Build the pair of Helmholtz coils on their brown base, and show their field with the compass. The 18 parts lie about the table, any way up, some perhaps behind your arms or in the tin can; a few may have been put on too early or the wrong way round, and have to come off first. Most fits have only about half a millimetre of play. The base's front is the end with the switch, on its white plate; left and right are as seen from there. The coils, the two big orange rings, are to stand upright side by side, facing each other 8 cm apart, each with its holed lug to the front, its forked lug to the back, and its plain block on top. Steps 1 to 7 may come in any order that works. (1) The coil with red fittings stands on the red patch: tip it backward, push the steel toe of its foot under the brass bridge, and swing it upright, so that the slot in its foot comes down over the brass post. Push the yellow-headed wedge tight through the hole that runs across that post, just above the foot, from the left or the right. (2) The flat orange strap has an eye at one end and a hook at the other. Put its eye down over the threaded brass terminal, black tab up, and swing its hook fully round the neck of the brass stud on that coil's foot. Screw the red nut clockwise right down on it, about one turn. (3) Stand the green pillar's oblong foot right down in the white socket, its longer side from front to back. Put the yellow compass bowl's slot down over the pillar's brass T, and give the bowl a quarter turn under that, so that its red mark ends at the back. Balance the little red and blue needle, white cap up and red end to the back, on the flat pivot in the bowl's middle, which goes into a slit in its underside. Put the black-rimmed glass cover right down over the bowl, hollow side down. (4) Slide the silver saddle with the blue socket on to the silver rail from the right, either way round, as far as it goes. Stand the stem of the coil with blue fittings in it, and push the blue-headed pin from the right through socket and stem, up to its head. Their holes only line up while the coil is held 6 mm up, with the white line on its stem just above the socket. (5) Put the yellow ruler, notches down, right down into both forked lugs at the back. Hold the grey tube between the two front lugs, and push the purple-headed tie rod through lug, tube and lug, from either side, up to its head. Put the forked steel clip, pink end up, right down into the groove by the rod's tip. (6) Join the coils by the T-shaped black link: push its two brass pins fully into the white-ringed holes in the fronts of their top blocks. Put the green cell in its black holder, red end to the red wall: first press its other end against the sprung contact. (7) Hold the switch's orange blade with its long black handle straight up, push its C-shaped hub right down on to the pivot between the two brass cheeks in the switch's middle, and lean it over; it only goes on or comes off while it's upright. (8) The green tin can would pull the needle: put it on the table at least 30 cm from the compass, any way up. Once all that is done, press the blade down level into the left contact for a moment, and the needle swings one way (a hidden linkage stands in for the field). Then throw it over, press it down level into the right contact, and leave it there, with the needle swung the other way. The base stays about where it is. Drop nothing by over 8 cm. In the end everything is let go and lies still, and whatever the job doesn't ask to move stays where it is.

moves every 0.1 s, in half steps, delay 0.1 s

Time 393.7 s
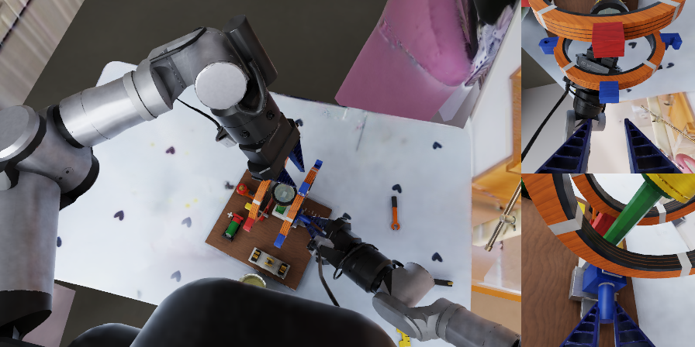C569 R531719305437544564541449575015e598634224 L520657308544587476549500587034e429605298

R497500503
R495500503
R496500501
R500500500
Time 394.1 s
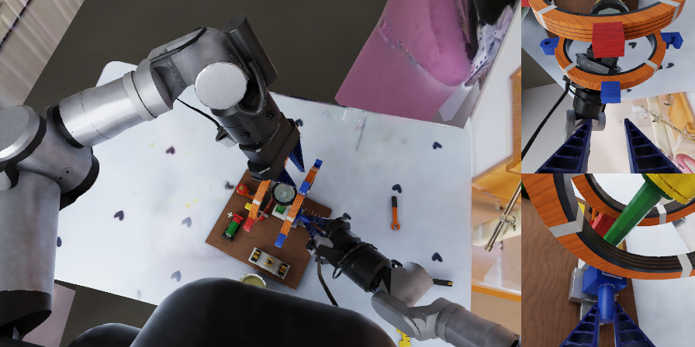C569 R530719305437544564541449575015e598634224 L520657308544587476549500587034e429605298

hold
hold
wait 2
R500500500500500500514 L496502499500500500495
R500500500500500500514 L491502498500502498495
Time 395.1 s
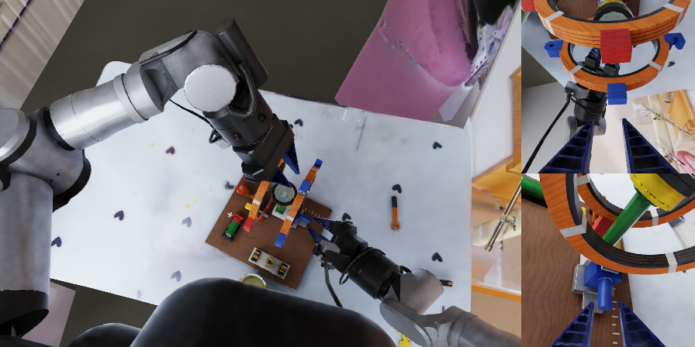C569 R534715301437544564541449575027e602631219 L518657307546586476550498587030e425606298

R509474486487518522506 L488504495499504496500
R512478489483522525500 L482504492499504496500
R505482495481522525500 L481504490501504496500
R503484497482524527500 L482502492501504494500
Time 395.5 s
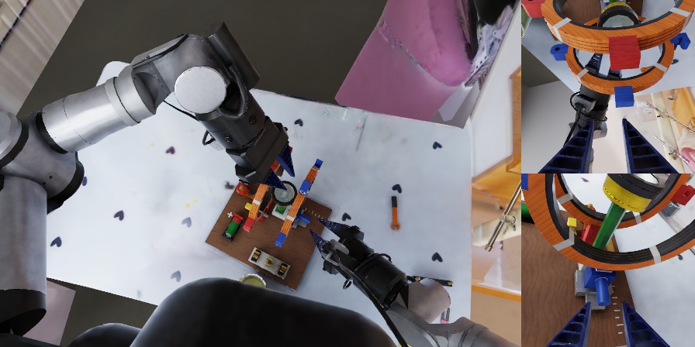C569 R535710299440541568559466573032e604629215 L515657306547584475552497586030e422607297

R504484499482524527500 L481504490501506494500
R503486497482524527500 L479504491499506494500
R504484499484522526500 L479504491499506494500
R503484497482522527500 L480504492501504496500
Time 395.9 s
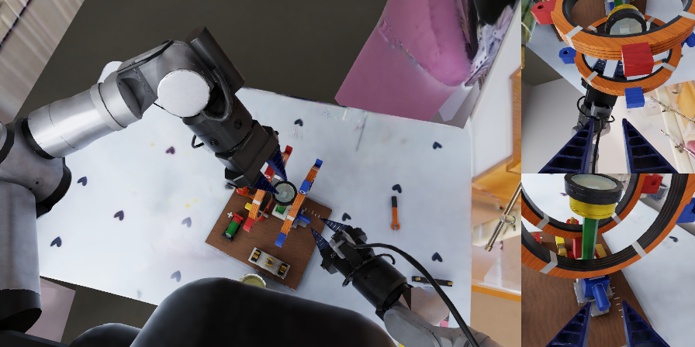C569 R536707299444539573576488564032e604629211 L511658304550582472555495583030e417609295

R506484499481524525500 L479504491501504496500
R504484499481524525500 L479504489501504494500
R503484497482524527500e504494489 L479506491499504494500
R504482499484522526500e505490497 L479506491499506494500
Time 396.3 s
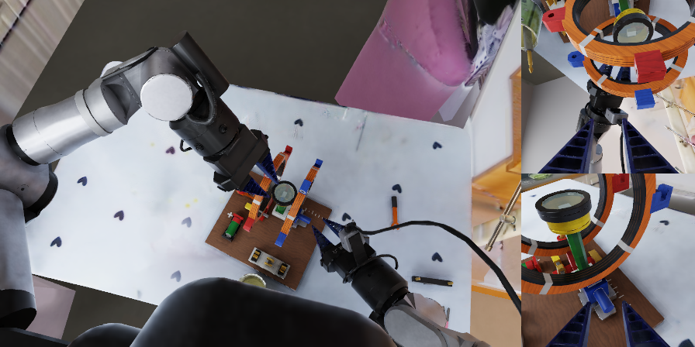C569 R537704299450539577586512550032e605629207 L507658302552580471557492582030e412610293

R503484497484522526500 L479504491499506496500
R502484500482522527500 L479504491499504496500
R503486497480522527500 L479506491501504494500
R501484498481520525500 L480508492501504494500
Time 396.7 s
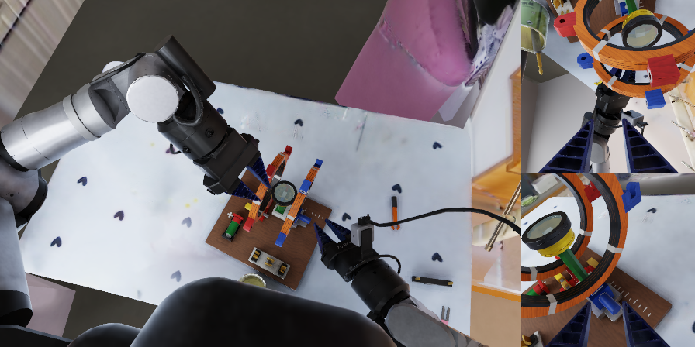C569 R538701299455541580588535532032e606627207 L503659301554578469559490580030e407611291

R501482498481520525500 L479506491
R500482498481520525500 L479506491499502496500
R502482500482522527500 L479506491499504494500
R502482500482522527500 L480508492499504494500
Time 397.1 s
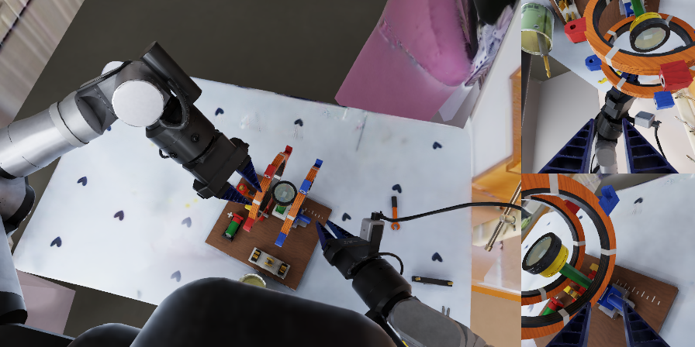C569 R538698298460544580583555512032e607623208 L499660299556576468561488579030e403612288

R502484500481522525500 L480508492
R500482500481520525500 L480510492499502496500
R500484498482520527500 L482510492e484516485
R502484500482522527500 L480510492497502497500
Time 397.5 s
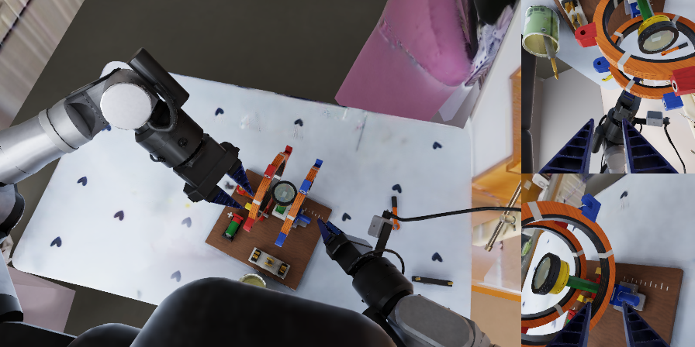C569 R539696298464548580571570491032e608620208 L495662298558574467561487578030e399613286

R501484498479522525500 L482510492
R501482498479520524500 L480512492497500497500
R500482498481520523500 L480510492
R500484498479520524500 L480512492499500496500
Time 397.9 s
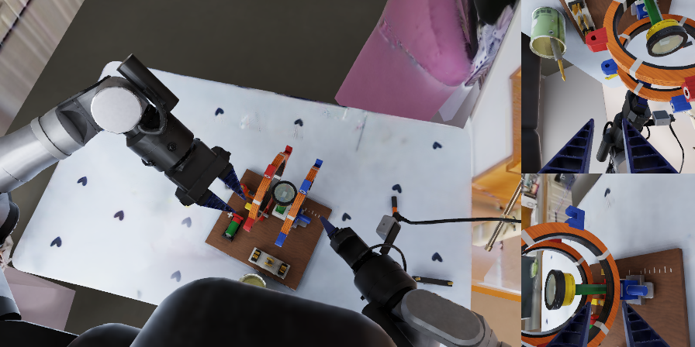C569 R539693298467554578554578469032e610617210 L491663296559572465562487578030e396615283

R497484497477520524500 L482512494
R500482498479520524500 L480514494497500497500
R497484497479520524500 L482512494
R500484498478522522500 L480514494498500499500
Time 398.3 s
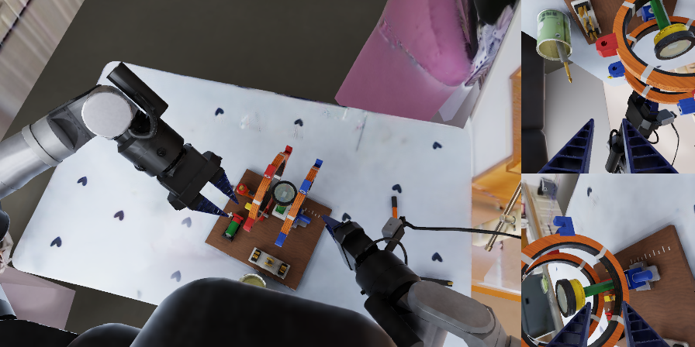C569 R539690296468561573533579448032e611612212 L487666295561571464561486578030e393616280

R498482499478522522500 L482512494498500499500
R497482497479520524500 L482514494498498499500
R499482496478520522500 L481516496498498499500
R497484497476520520500 L483516496496498499500
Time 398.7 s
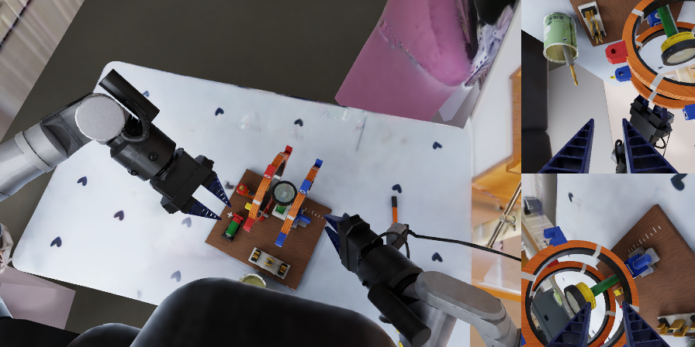C569 R539688295469568567510572432032e611608214 L484668294562569463561486578030e391616278

R495484495476520520500e502484510 L483516496
R494486493474522519500e500486510 L481516496498498499500
R494486493473522517500 L483516496498498499500
R493484496475520516500 L483518498496496499500
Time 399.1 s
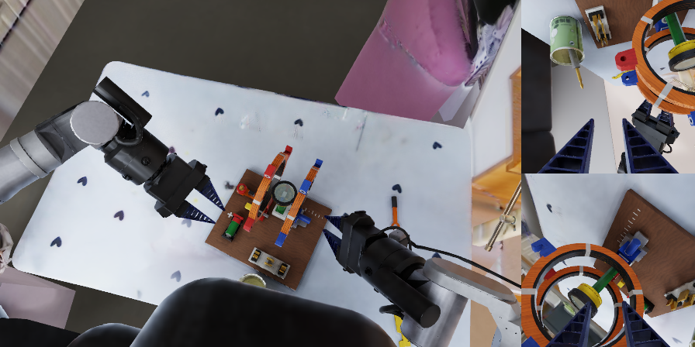C569 R537686294469576557489557418032e612605216 L480671293563568463560488579030e389617275

R492484494473520517500 L483516498
R492488492471520515500 L483518498496496499500
R494488493472520513500 L483518498
R489490490472518511500 L483520498496496501500
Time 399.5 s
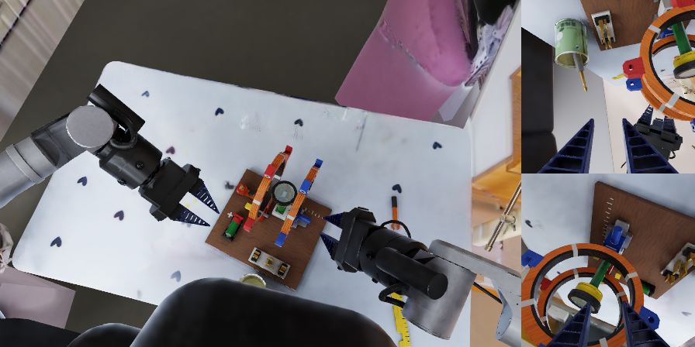C569 R536683291467583545470536412032e611601221 L477674292565566462558489581030e387618273

R487490489469518509500 L485518497
R483490488467518508500 L485518497496496501500
R483490488466518504500 L485520497496494501500
R478492485467516502500 L484520500496494501500
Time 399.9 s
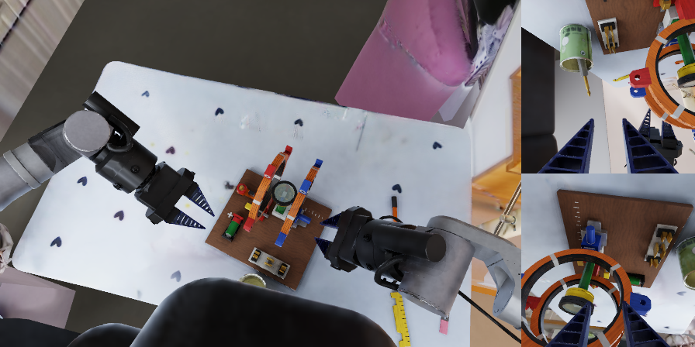C569 R532682287467591527457511411032e609600228 L474678292565566463556492583030e386619271

R475494483467514500500 L485520497496496501500
R470500476466512494500 L485520499496496501500
R467500475466510487500 L485520497494496501500
R459504467467504483500 L487522497494496501500
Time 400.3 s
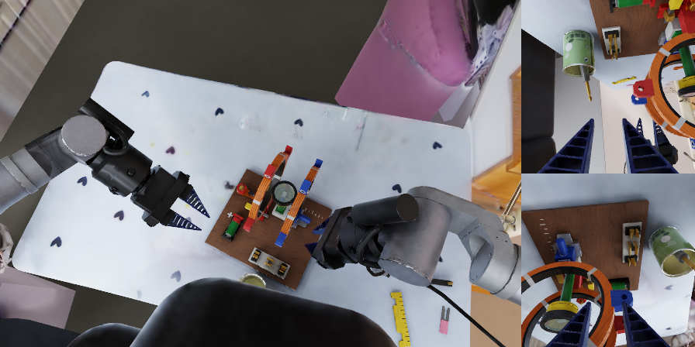C569 R526682282473596506448490415032e602602240 L472681292566565463553494585030e385620270

R457508465468502479500e437524581 L486522495496496501500
R454512462471498474500e421526584 L487520497496494501500
R450514463477494471500 L487518497496494501500
R450516461480490468500 L487518499496496501500
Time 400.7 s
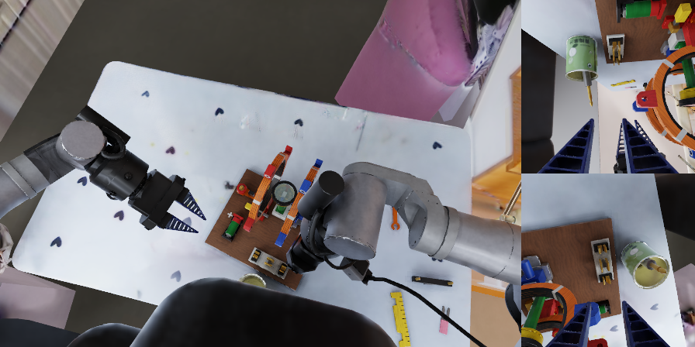C569 R517685273491598485446483418032e587606256 L469684291567565464550497586030e385621268

R453518460484490469500 L489518498e500514492
R472512478491494480500 L493512497496498501500
R477510483494494483500 L493508497
R477512481495494479500 L494508499
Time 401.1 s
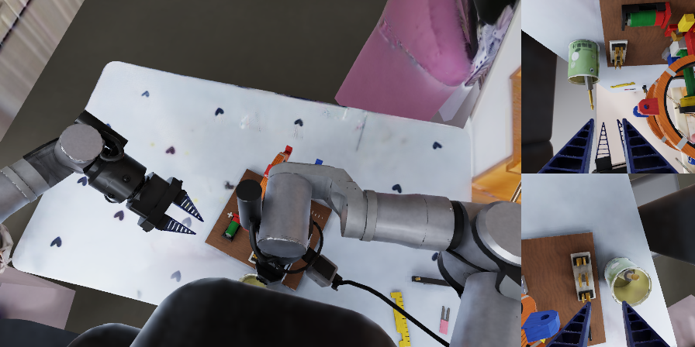C569 R510687268509597477447485416032e569608267 L468687291567564463549499587030e384622267

R472510476493492481500 L494508499498498500500
R482508486497494486500 L496508499
R487506489497496488500e454482513 L497508497
R487506491497496488500e456478513 L497506497
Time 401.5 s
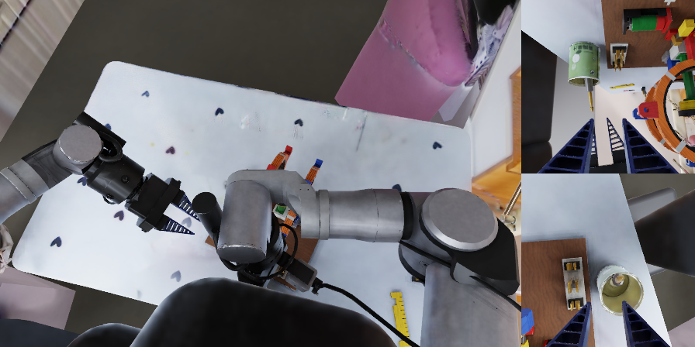C569 R505689263521594474450488414032e557609271 L467688291568564464548499588030e384623267

R490504494500498490500 L498506499
R492504494498498492500 L498506499498498500500
R492504494499498494500 L498506499
R492504494499498494500e472484505 L496506499
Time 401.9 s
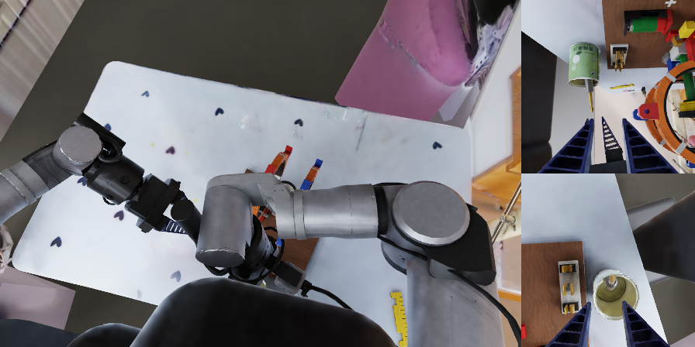C569 R503690262527593474451490413032e550606273 L467688291568564464547500588030e384623267

R492504494499498494500e470480505 L498506499
R495502497499498494500 L497504497
L497504497
L497504497
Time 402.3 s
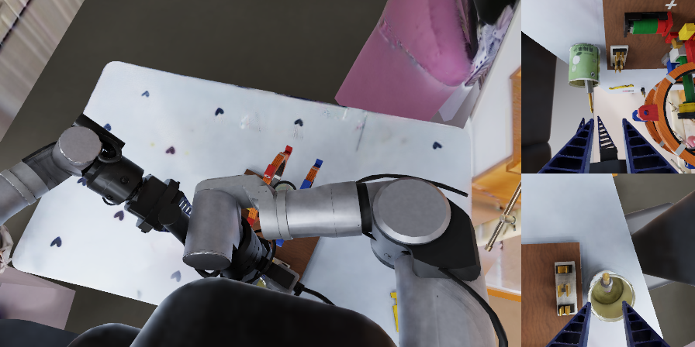C569 R502691261530592473451490413032e546605273 L467689291568564464547500588030e384623266

L500502498
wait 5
R507520494502500500492
R512534491502500500492
R513530487498498500495
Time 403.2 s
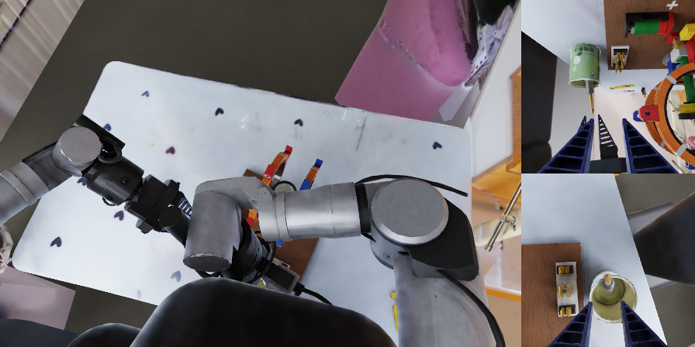C569 R503694260531592474452492413025e546606273 L467689291568564464547500588030e384623266

R510524489
R508524490
R506522490
R504518493
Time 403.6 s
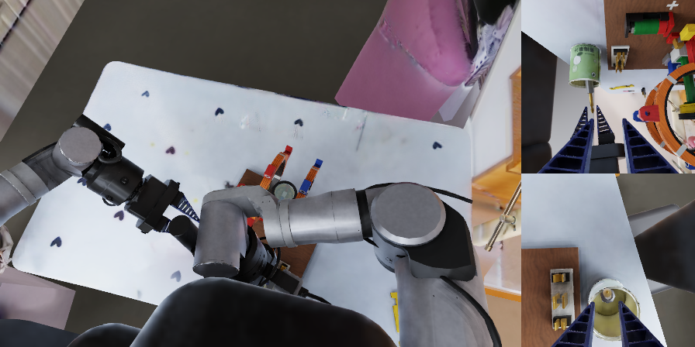C569 R505698259531592474452491413025e548608272 L466689291568564464547500588030e384623266

R505514495
R503514495
R503512495
R503512493
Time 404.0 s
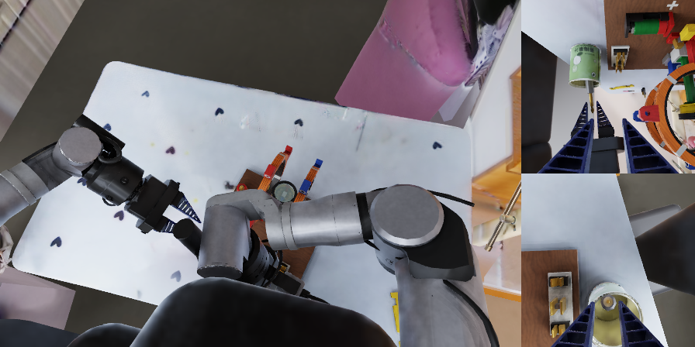C569 R506701258531592474452491413025e548610272 L466689291568564464547500588030e384623266

R503514493
R501510496500502500476
R499504496500502500476
R500502498500500502489
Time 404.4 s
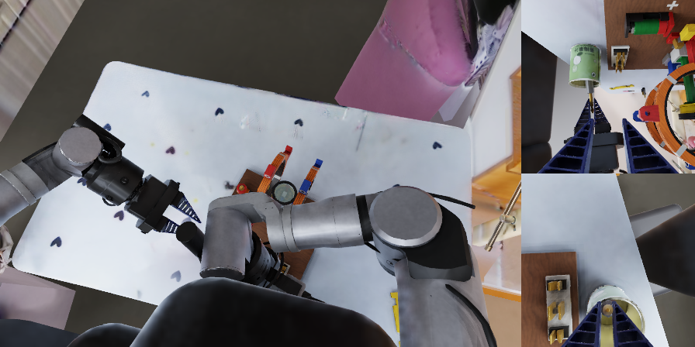C569 R506702258531591474452491413008e548610272 L466689291568564464547500588030e384623266

R500502498500500502494
R500500498500500500494
R499500496500500500494
R498500499
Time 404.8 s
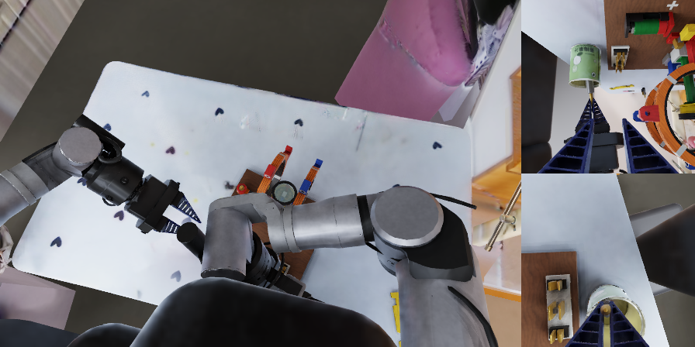C569 R506702257530592474452491413008e549610272 L466689291568564464547500588030e384623266

R498500499
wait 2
R504468499
R510434498
R507406503
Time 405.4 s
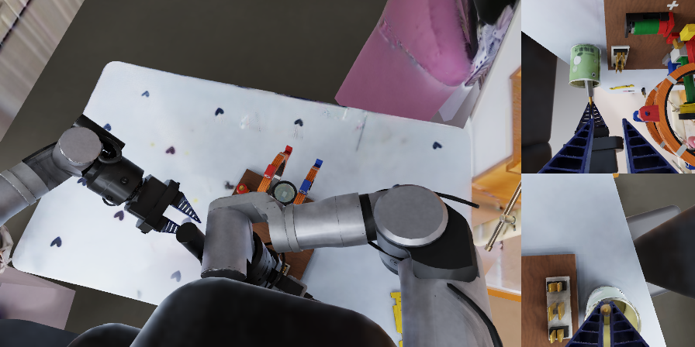C569 R507696257531591474451491413008e551607272 L466689291568564464547500588030e384623266

R504396499
R495412512507500511494
R489430521513500521494
R483468525519500528494
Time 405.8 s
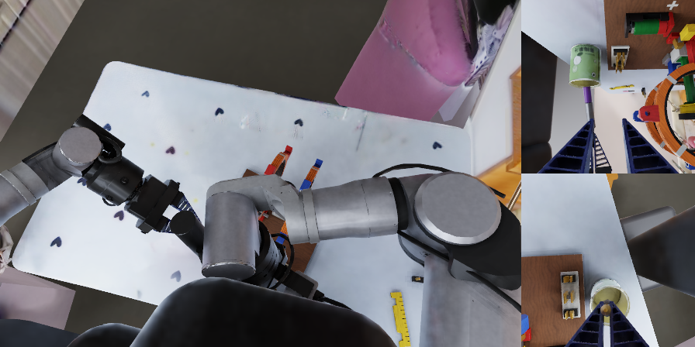C569 R507678259524594477452491413008e558597272 L466689291568564464547500588030e384623266

R479500525522500532494e560486484
R480514521520500532494e563502481
R483516523520500532494
R482516521520500532494
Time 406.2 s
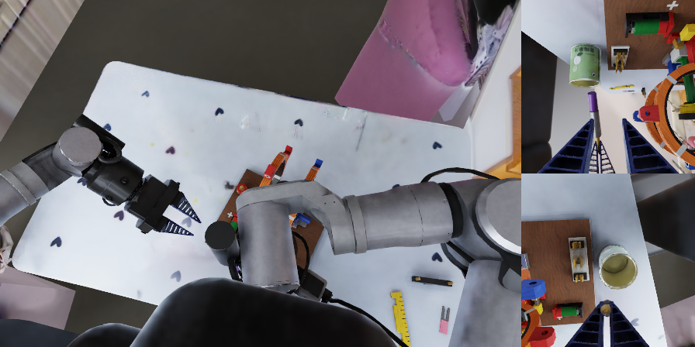C569 R502679266501600494453495412008e570596268 L466689291568564464547500588030e384623266

R482518521520500532494
R482520519520500532494
R484522518518502533494
R491516504509502519494
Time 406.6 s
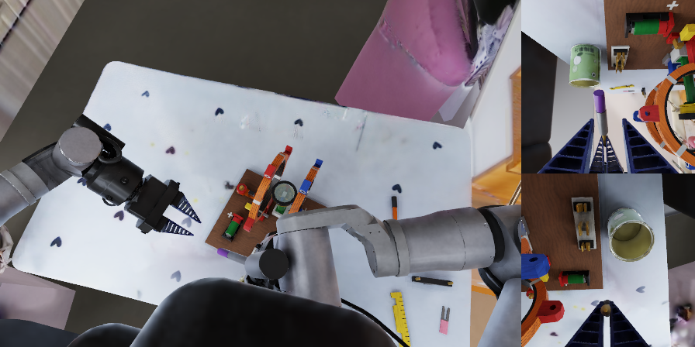C569 R498683272477597510454499411008e582601262 L466689291568564464547500588030e384623266

R493514504508500515494
R487512513512500518494
R494516508508502517494
R493512504505500513494
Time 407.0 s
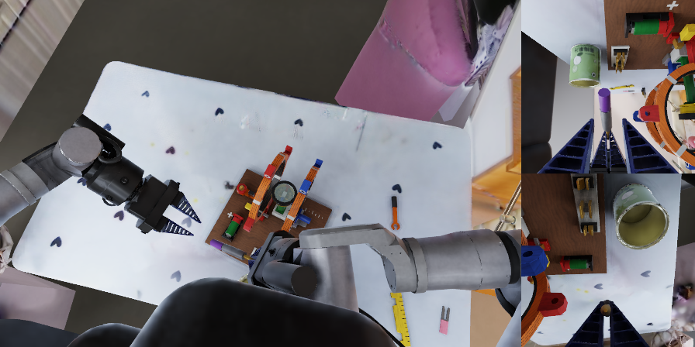C569 R496685274467593517453500412008e588606257 L466689291568564464547500588030e384623266

R495510505505500511494
R495508505507500511494
R495508503507500511494
R492508502504500509494
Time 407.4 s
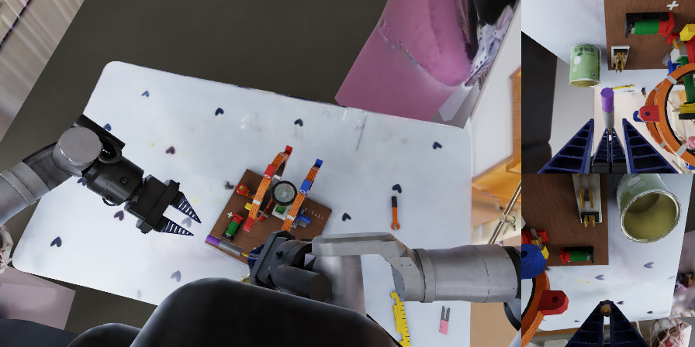C569 R495687276460589522454501411008e592610253 L466689291568564464547500588030e384623266

R495510503504500509494
R497506505504502507494e510520481
R502504500
hold
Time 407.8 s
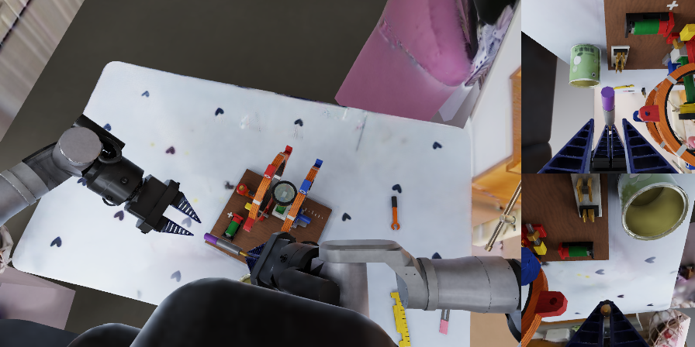C569 R495688276456587524453500412008e593613250 L466689291568564464547500588030e384623266

hold
hold
L505508497509496496500
L510514491520492491500
L511514485524490488500
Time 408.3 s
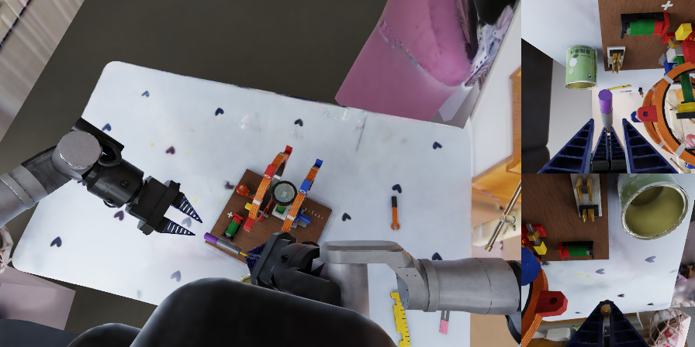C569 R495688276456587524453500412008e594613249 L468691290571564471544492589030e382623263

L513514485526488488500
L513514487522490489500
L511510485518492490500
L514510490515494492500
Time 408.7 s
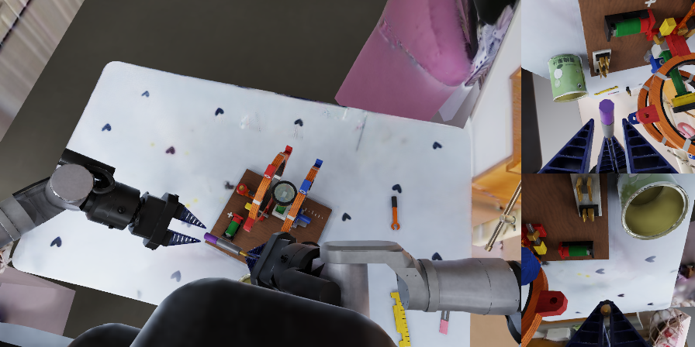C569 R495688276456587524453500412008e594613249 L470693288578562487537473589030e378624254

L514510490509496496500
L514506497505498497500
L512506497
L512508497
